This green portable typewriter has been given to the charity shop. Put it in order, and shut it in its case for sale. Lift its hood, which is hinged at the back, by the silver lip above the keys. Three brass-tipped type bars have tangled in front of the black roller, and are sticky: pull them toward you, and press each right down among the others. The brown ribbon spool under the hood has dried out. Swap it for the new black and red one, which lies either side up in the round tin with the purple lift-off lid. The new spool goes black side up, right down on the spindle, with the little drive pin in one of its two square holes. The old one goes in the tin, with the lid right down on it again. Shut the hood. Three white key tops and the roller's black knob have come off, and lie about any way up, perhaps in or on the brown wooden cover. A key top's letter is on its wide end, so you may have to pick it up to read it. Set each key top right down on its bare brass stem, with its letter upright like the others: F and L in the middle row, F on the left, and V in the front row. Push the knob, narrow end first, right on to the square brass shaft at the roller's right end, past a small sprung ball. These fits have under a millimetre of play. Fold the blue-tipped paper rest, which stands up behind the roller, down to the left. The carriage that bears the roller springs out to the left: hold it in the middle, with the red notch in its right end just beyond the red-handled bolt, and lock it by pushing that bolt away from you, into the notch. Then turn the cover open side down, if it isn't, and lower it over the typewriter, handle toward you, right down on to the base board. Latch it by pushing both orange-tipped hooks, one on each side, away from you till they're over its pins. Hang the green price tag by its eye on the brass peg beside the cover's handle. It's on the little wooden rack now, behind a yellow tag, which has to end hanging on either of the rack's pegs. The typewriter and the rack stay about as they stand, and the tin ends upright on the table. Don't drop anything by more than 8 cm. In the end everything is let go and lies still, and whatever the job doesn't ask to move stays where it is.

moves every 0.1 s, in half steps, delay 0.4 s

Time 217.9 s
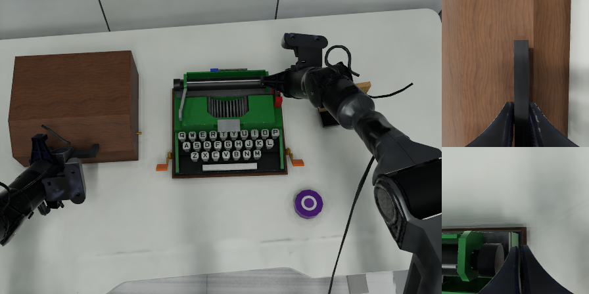C569 R533718377482585549598519505000 L428717336521566572504573432009

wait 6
R519472490502496500500 L498468502506498498491
R540444479504492498500 L496434504514496499491
R540442457512486499500 L503410506518494497491
R531452440518480501500 L511388513524494496491
R514474451516482501500 L511402515523496494491
R510478455518482501500 L523404518521498494491
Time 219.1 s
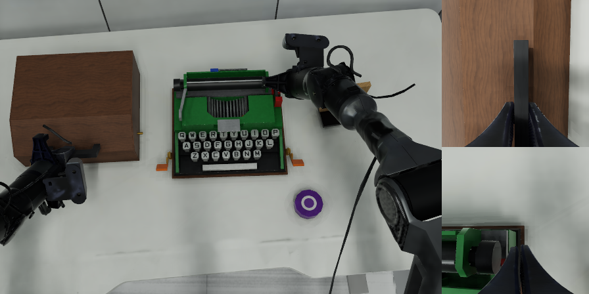C569 R535717376482585549598518507000 L429716335522566572504573432009

R512474453520482502500 L533398519521498492491
R511476463518486501500 L528406520521498494491
R511476465516486501500 L539408519519500492491
R511476463516488501500 L551410516515500489491
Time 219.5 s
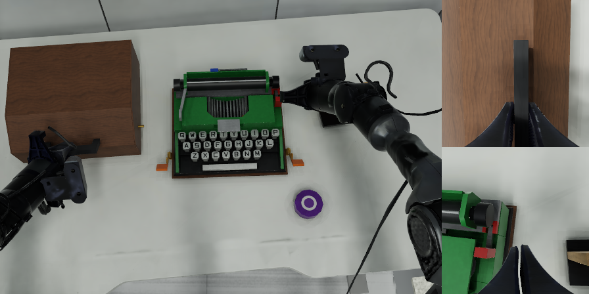C569 R540710366476582552597517518000 L431707334522562575506576436009

R510480471514490501500 L543420516513500491491
R511480469514488501500 L551420514513500491491
R513480463516486501500 L559422511511502491491
R511482469512490499500 L549428510511500491491
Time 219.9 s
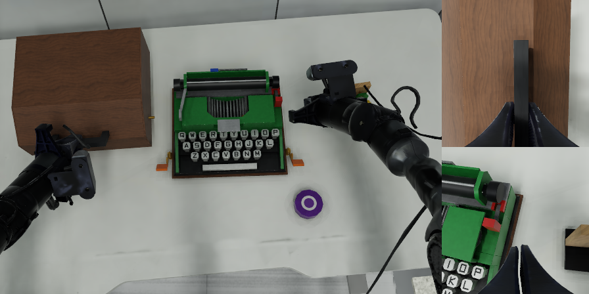C569 R542707358470578555594516529000 L438699335524559577508578438009

R509480459514486499500 L553428508509500491491
R513478445516482501500 L562428505507500493491
R510482451514482501500 L552432504507498493491
R507478444514480503500 L550434504506498495491
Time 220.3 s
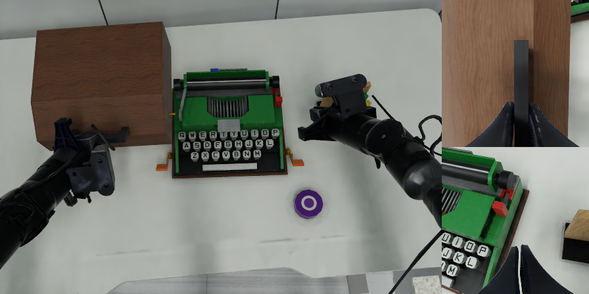C569 R543703352465573558591514538000 L448694335527559576508577437009

R509474437516478503500 L550438502506498497491
R512474431518476503500 L552440502504498498491
R507476436518476503500 L564442503504498502491
R505478444516478503500 L570446504503498506491
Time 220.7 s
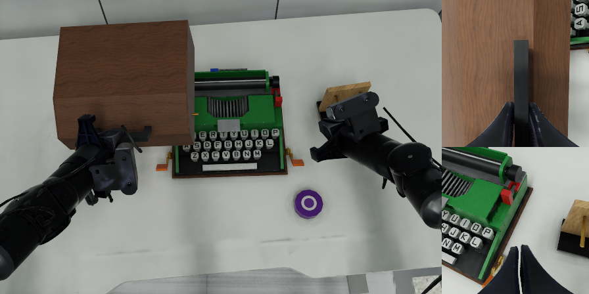C569 R546700344461568561588509547000 L458691334530560574507576435009

R501482462510484503500 L554452506504496504491
R498486472508488503500 L555456509504496504491
R500488474506490502500 L561458511504494504491
R500492478504492502500 L551460510506494502491
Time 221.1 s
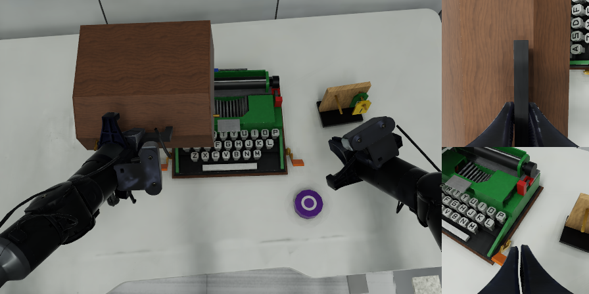C569 R549696333453562562582504558000 L469687332529563572504575433009

R497494482502492502500 L557464511506496500491
R497496486502494502500 L561466511506496498491
R497496488 L551466510508496499491
R497498492 L552468508508496497491
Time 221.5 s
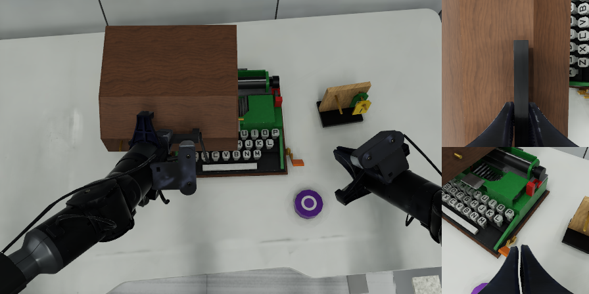C569 R550694329449559562578501563000 L480686332525566570501573431009

R496498496 L550470508508494497491
R496500498 L550470508508494495491
R496500498 L529466510508496495491
R494500498 L521464510508496495491
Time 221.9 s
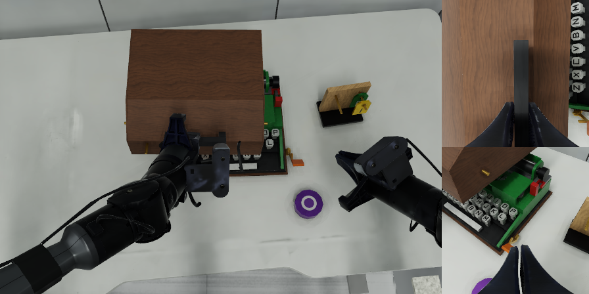C569 R550693327447558562576500564000 L491688331524568570499572430009

R496500498 L517464511508496495491
L519464512508496495491
L519462512508496495491
L515462511508496495491
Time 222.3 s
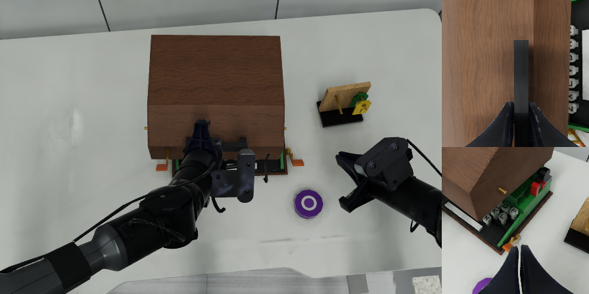C569 R550693326447558562576501565000 L499690329523568569499571430009

L511460513508496495491
L509460513508496495491
L511462511508496495491
L511460509509496493491
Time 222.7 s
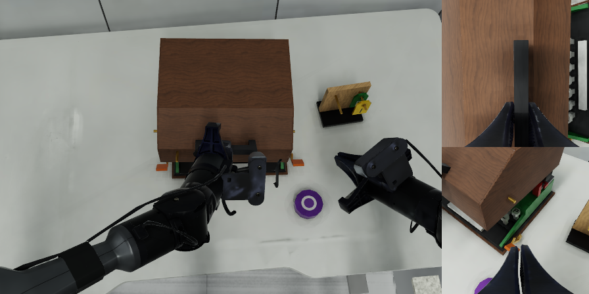C569 R550693326446558561576501565000 L503691329523568569499571430009

L507460511509496493491
L503458510509498493491
L503458510509498493491
L501458510508498495491
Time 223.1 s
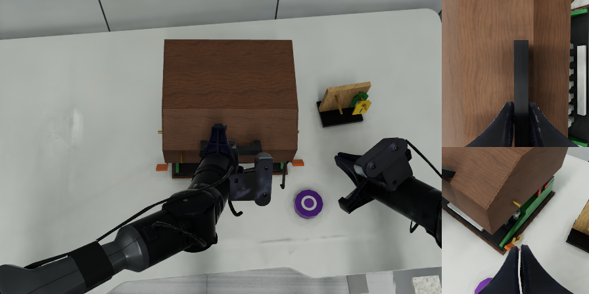C569 R550693326446558561576501565000 L505692329523568569499571430009

L501458510508498495491
L499462510506498495491
L495470510506498497491
L493478507
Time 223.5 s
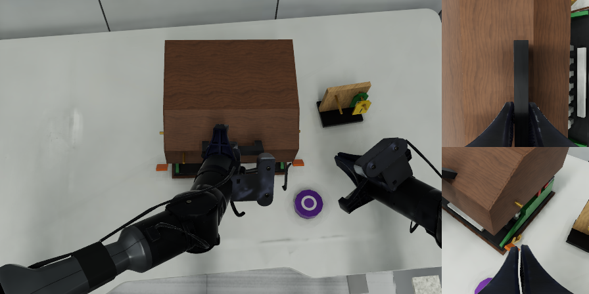C569 R550693326446558561576501565000 L506692329522568570500572430009

L492488505
L494494503
L496498504
hold
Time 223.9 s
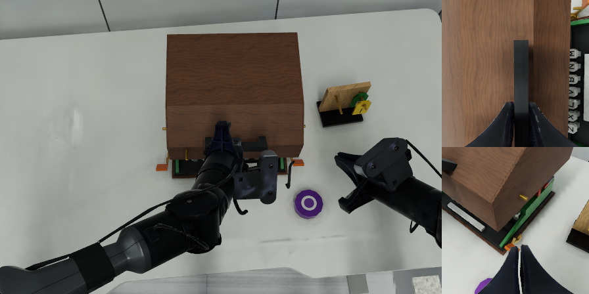C569 R550693326446558561576501565000 L507688329524566571501573432009

hold
L498508500
L494512502
L494516502
